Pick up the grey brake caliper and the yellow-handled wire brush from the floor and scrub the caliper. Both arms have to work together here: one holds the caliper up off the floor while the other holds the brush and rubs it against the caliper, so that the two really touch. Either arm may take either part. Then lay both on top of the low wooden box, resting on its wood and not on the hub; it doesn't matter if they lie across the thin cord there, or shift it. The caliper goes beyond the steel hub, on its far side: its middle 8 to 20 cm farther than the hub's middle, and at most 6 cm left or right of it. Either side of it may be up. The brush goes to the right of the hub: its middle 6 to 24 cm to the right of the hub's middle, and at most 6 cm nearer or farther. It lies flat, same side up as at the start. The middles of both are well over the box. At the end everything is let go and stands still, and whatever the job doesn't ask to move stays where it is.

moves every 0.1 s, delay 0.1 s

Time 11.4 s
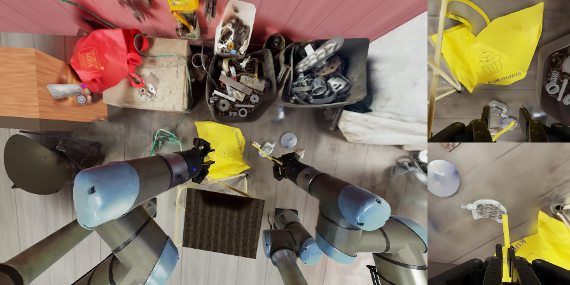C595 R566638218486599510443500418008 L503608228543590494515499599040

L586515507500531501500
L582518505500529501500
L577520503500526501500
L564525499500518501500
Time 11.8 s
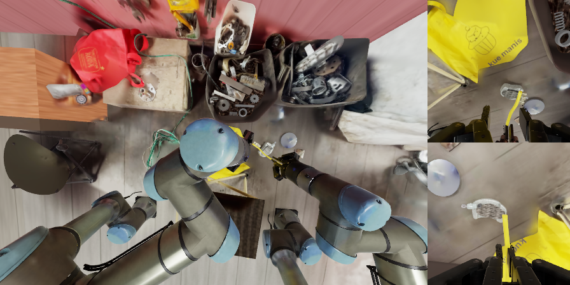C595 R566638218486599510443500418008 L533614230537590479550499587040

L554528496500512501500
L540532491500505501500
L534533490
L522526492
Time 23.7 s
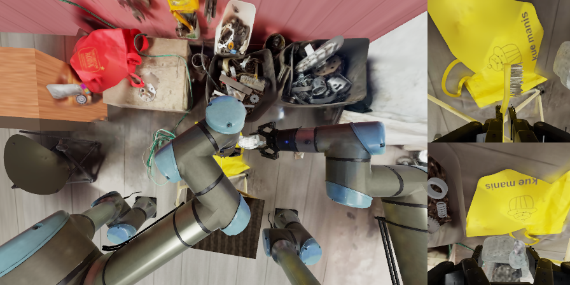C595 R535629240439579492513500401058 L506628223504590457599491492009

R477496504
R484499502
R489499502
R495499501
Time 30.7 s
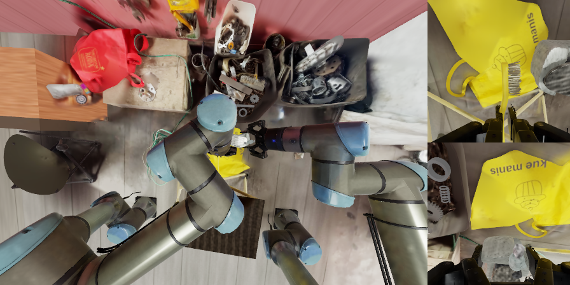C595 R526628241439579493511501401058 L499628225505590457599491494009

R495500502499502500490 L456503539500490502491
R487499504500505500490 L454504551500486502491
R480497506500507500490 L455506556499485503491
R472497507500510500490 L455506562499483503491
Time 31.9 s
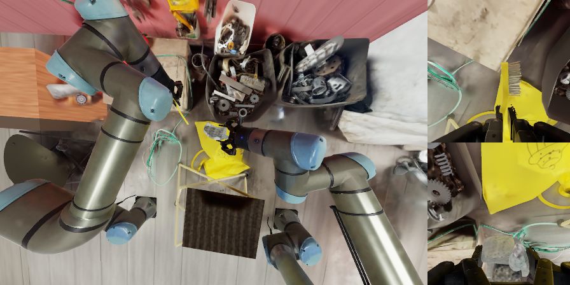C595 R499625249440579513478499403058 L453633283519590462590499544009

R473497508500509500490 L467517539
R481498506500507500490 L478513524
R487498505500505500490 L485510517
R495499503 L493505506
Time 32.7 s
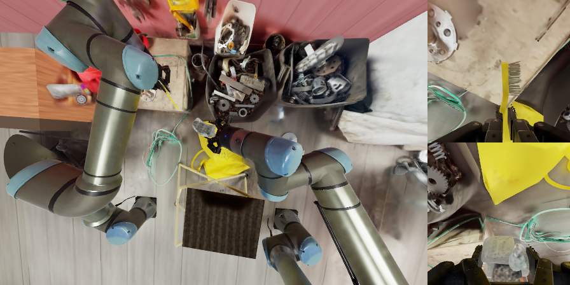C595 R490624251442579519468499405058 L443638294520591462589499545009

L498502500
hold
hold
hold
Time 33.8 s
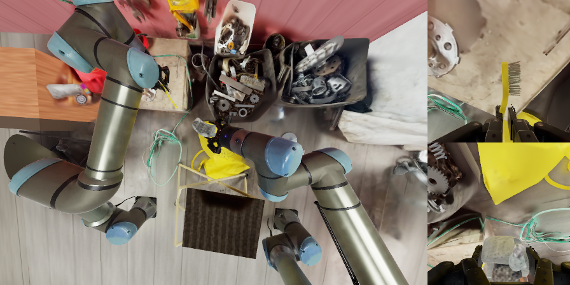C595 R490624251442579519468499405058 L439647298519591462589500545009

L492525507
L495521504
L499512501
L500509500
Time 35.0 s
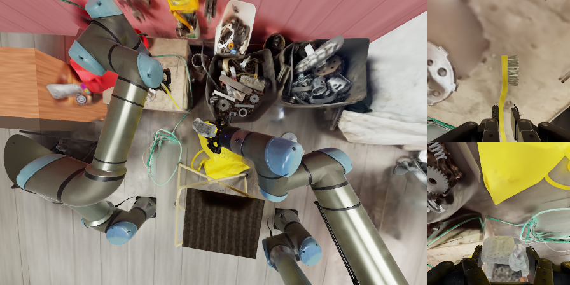C595 R490624251442579519468499405058 L436656300519590462589501545023

hold
hold
hold
hold
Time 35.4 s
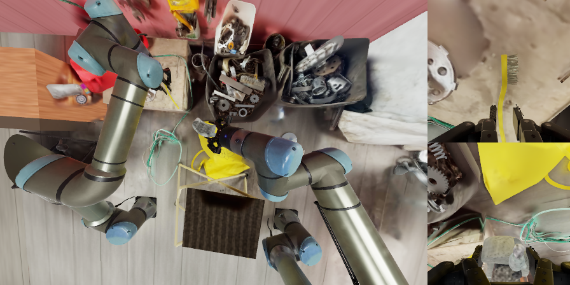C595 R490624251442579519468499405058 L437656300519590462589501546023

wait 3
L500495499
L500490499
L503474497
L505461496501499500500
L512451488501494500540
L517448482501490500540
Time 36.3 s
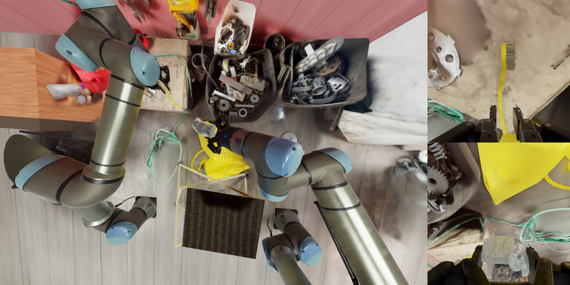C595 R490624251442579519468499405058 L438645298519591462588501547023

L525449471500484500540
L530452466500481500540
L534455461500478500534
L535454461501477499522
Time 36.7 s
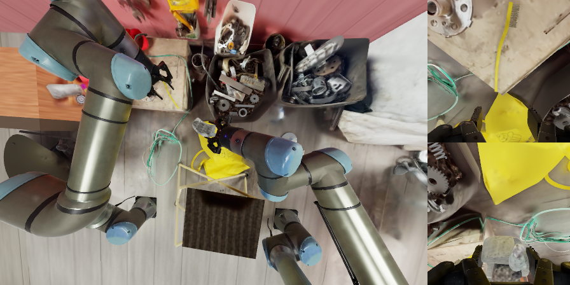C595 R490624251442579519468499405058 L448628286527590467575502566072

L536453459501476499509
L537451457500475500500
L537453458500476500500
L535457460500477500500
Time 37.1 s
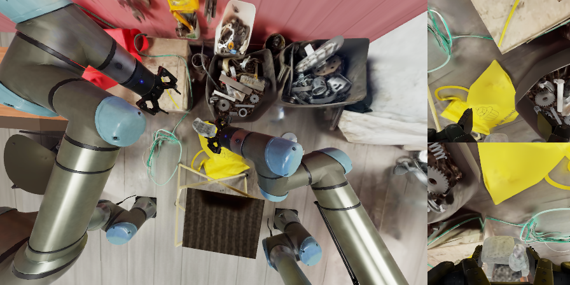C595 R490624251442579519468499405058 L462612271536590477551502586082

L533472465500482499500
L531485468500485500500
L527505477500491500500
L524515482501495500500
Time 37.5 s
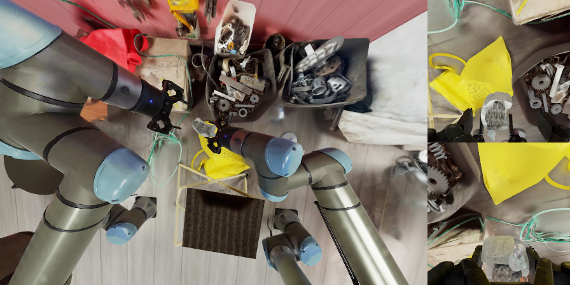C595 R490624251442579519468499405058 L474605259540590485533502594082

L516517490
L510512493
L503504498
hold
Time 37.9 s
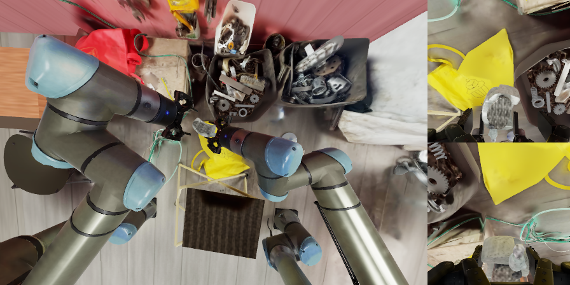C595 R490624251442579519468499405058 L478611257540590485532501595082

hold
hold
hold
hold
hold
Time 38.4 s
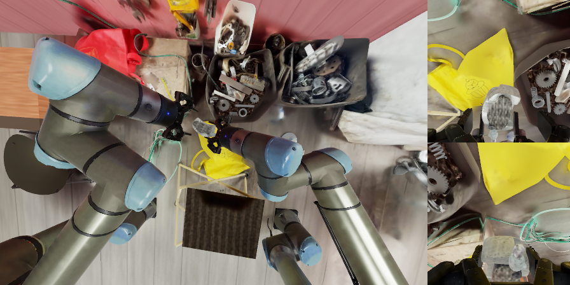C595 R490624251442579519468499405058 L478611257540590486532501595082

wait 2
L502504499
L503508498
L506517496
L508523495
L509527494
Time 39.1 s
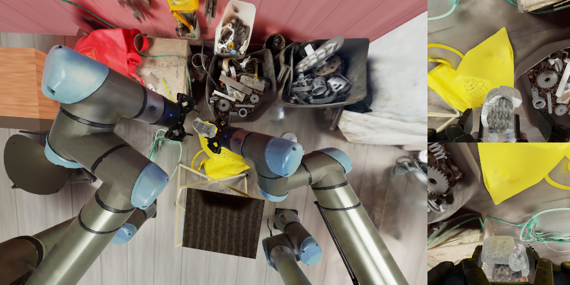C595 R490624251442579519468499405058 L480615256541590486532500595082

L509527494
L507522495
L505516496
L502509498500500501460
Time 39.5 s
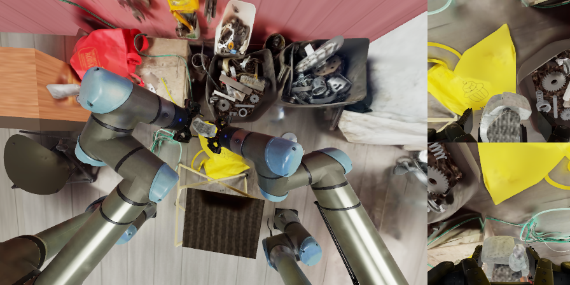C595 R490624251442579519468499405058 L482622254541590486532500595082

L501505499500500501460
L500503500500500500460
L500502500500500500460
L501502500499500500460
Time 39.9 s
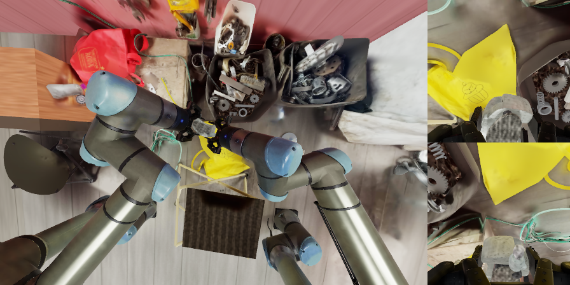C595 R490624251442579519468499405058 L482623254540590486532500595060

L501501500500500500460
L501501500500500500460
hold
hold
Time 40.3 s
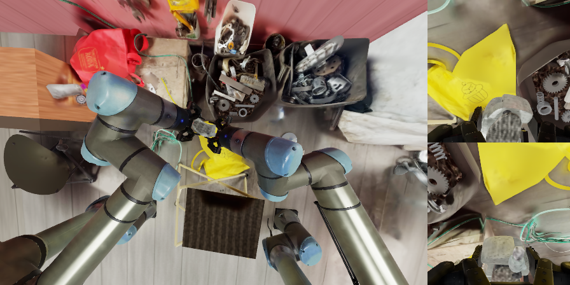C595 R491624251442579519468499405058 L483624254540590487532500595060

hold
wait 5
R500500500500500500530
R500500500500500500530
R500500500500500500530
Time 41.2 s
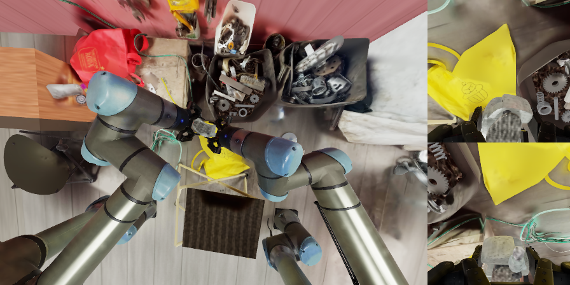C595 R491624251442579519468499405065 L483624254540590486532500595056

R500500500500500500522 L500500500499500500460
R500501500500500500510 L500500500499500500460
L500500500500500500460
R500500500 L500500500500500500471
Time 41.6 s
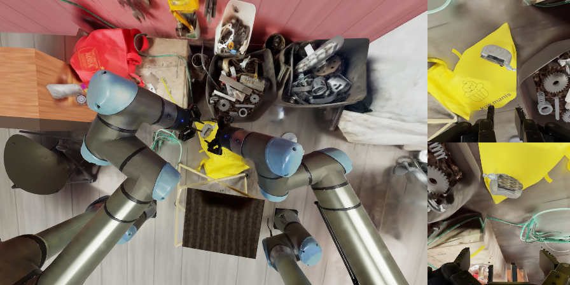C595 R490624251442579519468500405087 L483624254540590486532501595013

L500500500500500500486
hold
hold
hold
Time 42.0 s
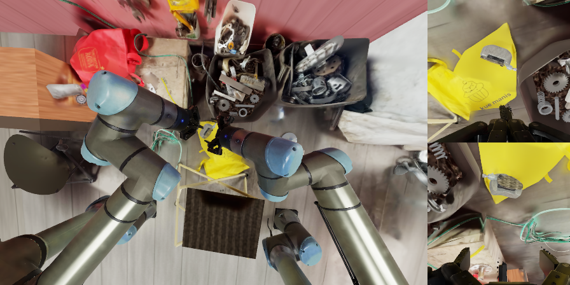C595 R490624251442579519468499405087 L483624254540590486532501595000

R503496499 L499502500500500500540
R505492498 L498504500500500500540
R513482496 L495512500500498501540
R519477494 L493518501499495502540
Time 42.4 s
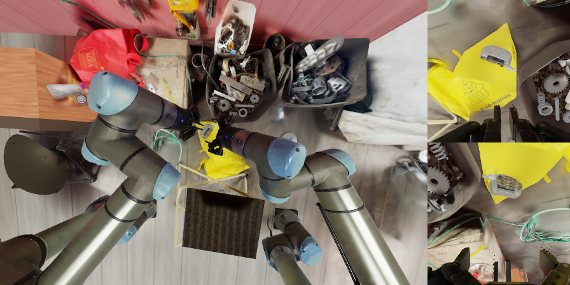C595 R492622251442579519468499405087 L482625254540590486531501595025

R528473490 L492524501499488505540
R531474488 L493524501498482506540
R538477484 L496527499498475510532
R542480482 L498527499497471511520
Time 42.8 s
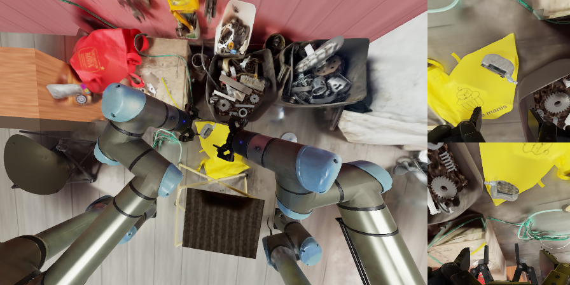C595 R503612247442579519468499405087 L480634254536593491511505599074

R541486481 L500528499497468513508
R537489483 L499528500497467512500
R526494488 L500530499497466513500
R518496492 L499531499496465514500
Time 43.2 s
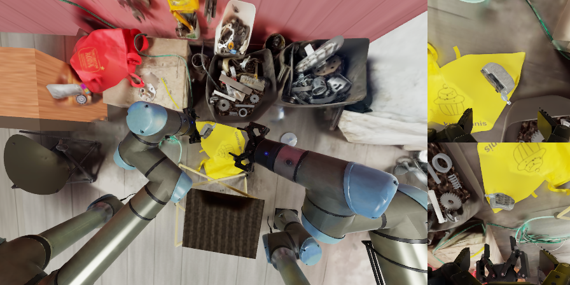C595 R517608241442579519468499405087 L479644254522598500469507595082

R508498497 L500531499496466514500
R504499499 L499530499497467513500
L501530498498473510500
L501530498498477508500
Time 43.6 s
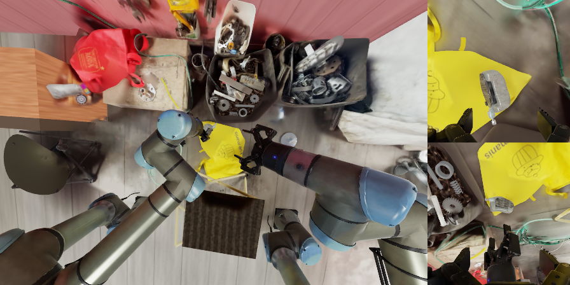C595 R519607240442579519468499405087 L479655253506600501433503574082

L503530498498486505500
L504529497499491504500
L504522497500497502500
L502515498
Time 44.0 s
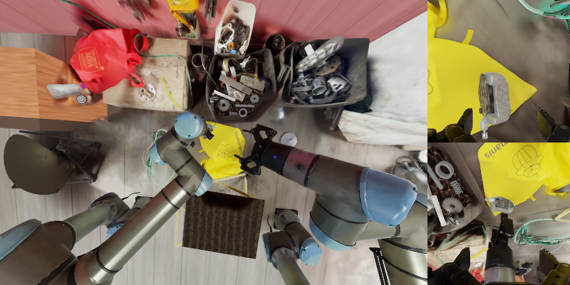C595 R519607240442579519468499405087 L480665253500600500423500564082

L500507499
L500504499
hold
hold
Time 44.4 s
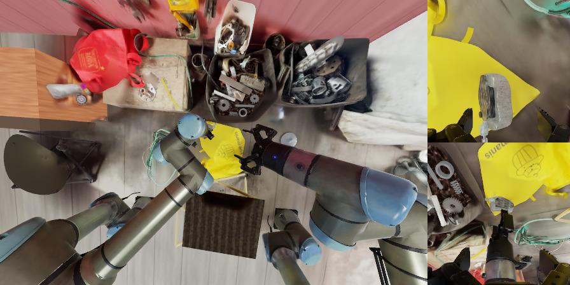C595 R519607240442579519468499405087 L481667252500600500423500564082

hold
L500507500
L499513499
L499524499
L499530499
L497530501
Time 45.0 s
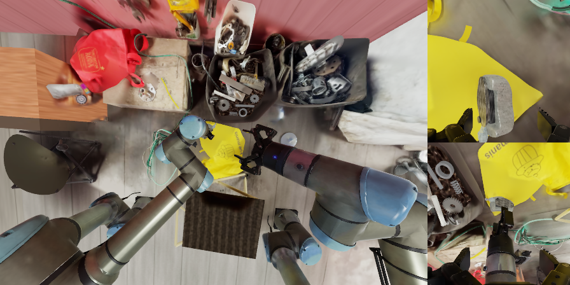C595 R519607240442579519468499405087 L480674252500600500423500564082

L495525502
L493514505
L491508507
L490501508
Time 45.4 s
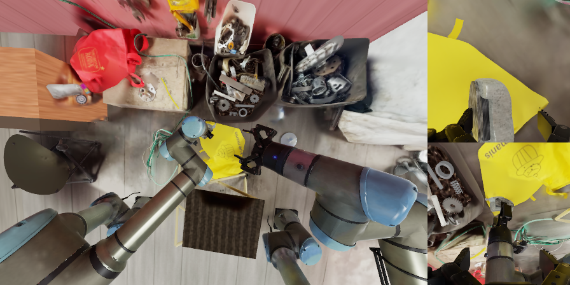C595 R519607240442579519468499405087 L478680253500600500423500564082

L491499508
L491497508
L490496509
L492492507
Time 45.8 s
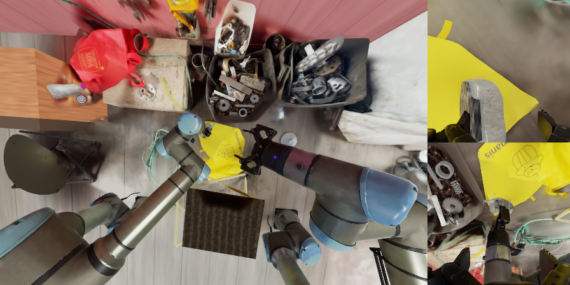C595 R519607240442579519468499405087 L475680256500600500423500564082

L494488505
L502481500
L507477496
L510478493
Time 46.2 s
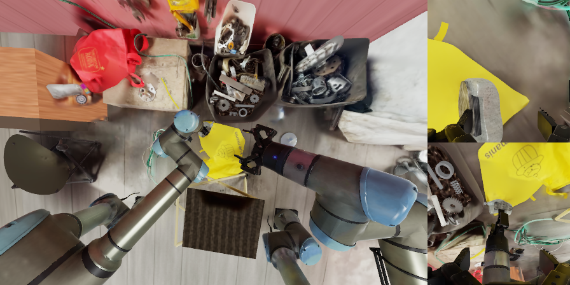C595 R519607240442579519468499405087 L474675256500600500423500564082

L509481493
L506489496
L503493499
L500498501
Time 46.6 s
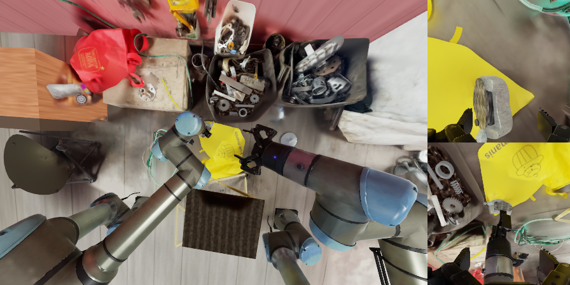C595 R519607240442579519468499405087 L477671255500600500423500564082

L500498501
L500498501
L500498500
L500498500
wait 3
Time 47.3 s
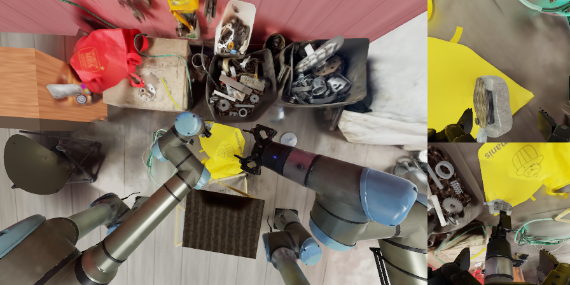C595 R519607240442579519468499405087 L477670255500600500423500564082

L504504498500500500473
L507509495500500500473
L509515494500500500474
L508519493499500500489
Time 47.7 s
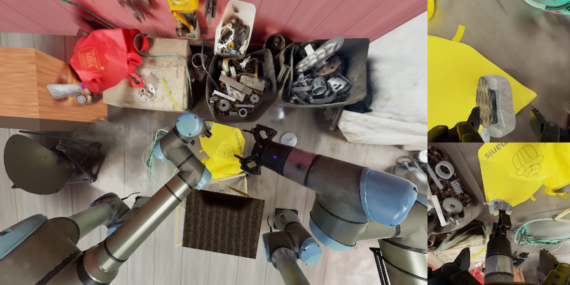C595 R519607240442579519468499405087 L479672254500600501423500564055

L503517498
L498514501
L493507505
L491502506
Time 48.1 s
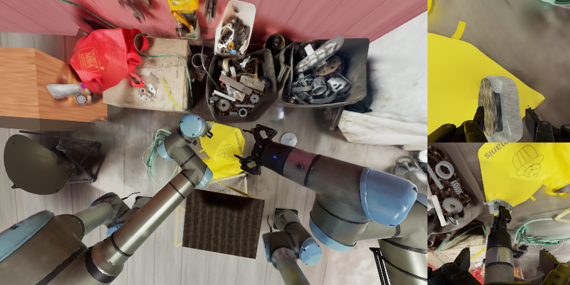C595 R519607240442579519468499405087 L479677254500600500423500564055

L491498507
L491496508
L492496508
L491497508
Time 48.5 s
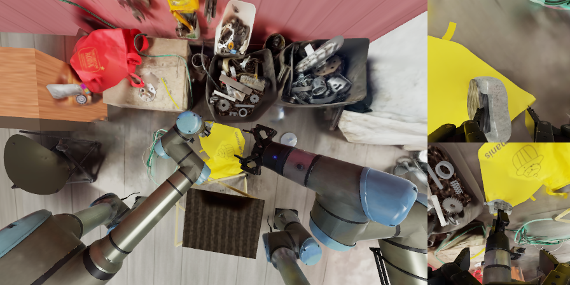C595 R519607240442579519468499405087 L475676256500600500423500564055

L491499508
L491499508
L492498507
L492498506
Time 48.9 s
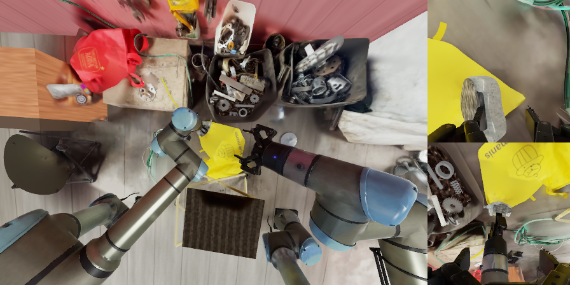C595 R519607240442579519468499405087 L472675259500600500423500564055

L499491502500500500533
L505485497500500500533
L511482492501500500532
L513485491501500500520
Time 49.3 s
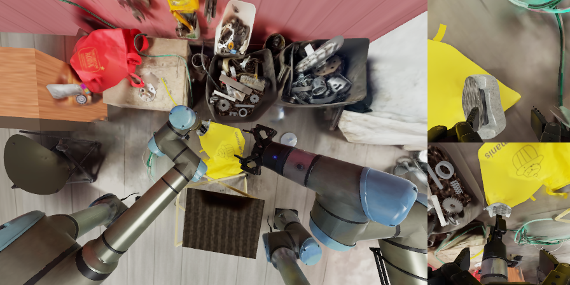C595 R519607240442579519468499405087 L472671259500600500423500564080

L509491494500500500508
L504497497
hold
hold
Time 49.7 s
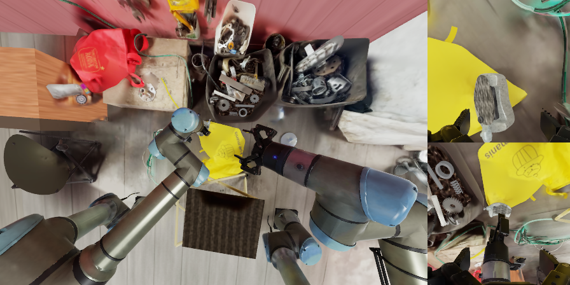C595 R519607240442579519468499405087 L475669257500600500423500564087

hold
L503505498500497500495
L505509496500493500495
L508520493500487500500
L509527491500484500500
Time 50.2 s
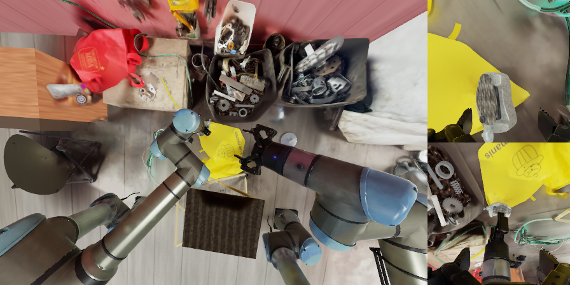C595 R519607240442579519468499405087 L476671256500600500418500558082

L507532493500488500500
L504530495500494500500
L501526498
L500523499
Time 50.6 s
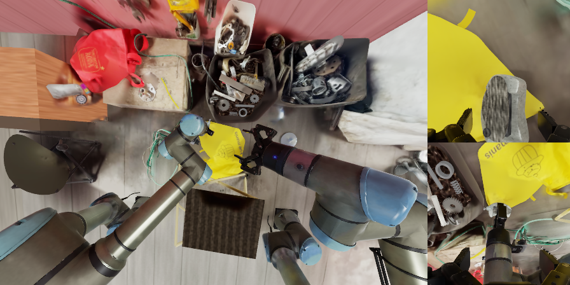C595 R519607240442579519468499405087 L478682254500600500412500548082

L499516500
L499511499
L499505499500500500460
L499504499500500500460
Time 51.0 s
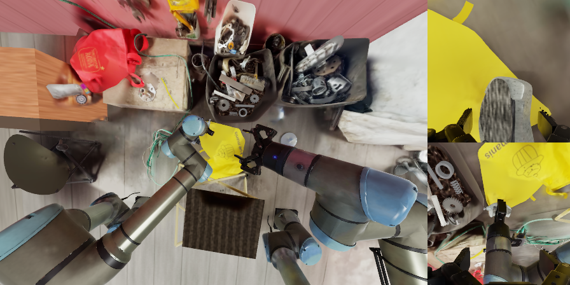C595 R519607240442579519468499405087 L478686254500600500412500548082

L500502500500500500460
L500502500500500501460
L500501500500500501460
L499501500500500501460
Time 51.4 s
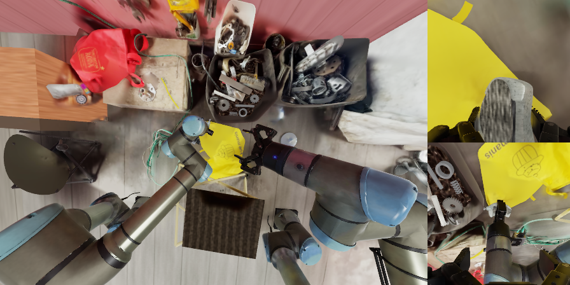C595 R519607240442579519468499405087 L478686254500600501412500548065

L499501499500500500460
hold
hold
hold
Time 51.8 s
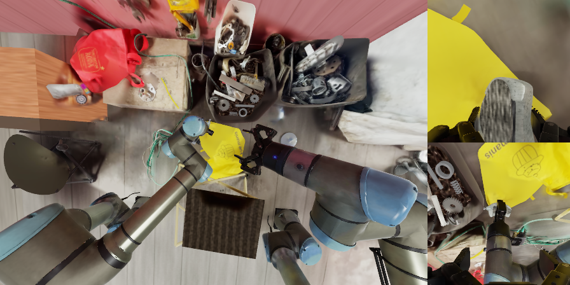C595 R519607240442579519468499405087 L478686254500600501412500548065

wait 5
L499497500
L498494500
L496482500500499500490
L496470502500497499490
L494454505501493498490
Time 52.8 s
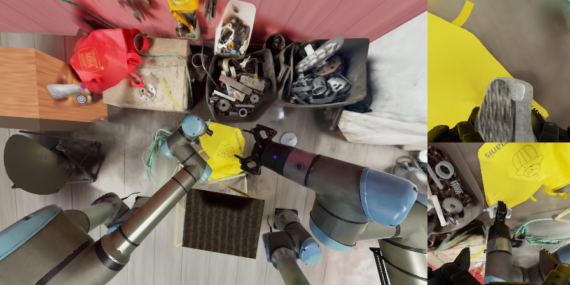C595 R519607240442579519468499405087 L477682254500600500412500547065

L493446506501489497490
L490440510502482496490
L488439512503476494490
L485439517504470493490
